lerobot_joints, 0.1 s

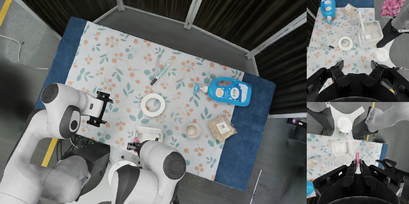R joints -1 -45 23 -144 37 101 130, 283 -9 385, -6 35 -93, -21 91 36, 9. L joints 9 -36 -7 -157 -33 119 57, 349 174 279, 5 -41 -91, -99 -13 0, 80. Camera 370 -30 1372, 9 4 -100, 42 -91 0
{"right_j1.pos": -1.5, "right_j2.pos": -44.7, "right_j3.pos": 22.8, "right_j4.pos": -144.0, "right_j5.pos": 37.3, "right_j6.pos": 101.3, "right_j7.pos": 130.1, "right_grip.pos": 11, "left_j1.pos": 8.8, "left_j2.pos": -36.0, "left_j3.pos": -7.4, "left_j4.pos": -157.1, "left_j5.pos": -33.3, "left_j6.pos": 118.7, "left_j7.pos": 57.4, "left_grip.pos": 94}

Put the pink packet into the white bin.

{"right_j1.pos": -3.3, "right_j2.pos": -43.6, "right_j3.pos": 30.2, "right_j4.pos": -147.7, "right_j5.pos": 30.2, "right_j6.pos": 106.9, "right_j7.pos": 130.1, "right_grip.pos": 0, "left_j1.pos": 13.3, "left_j2.pos": -23.3, "left_j3.pos": -15.9, "left_j4.pos": -151.2, "left_j5.pos": -22.0, "left_j6.pos": 128.5, "left_j7.pos": 49.6, "left_grip.pos": 94}
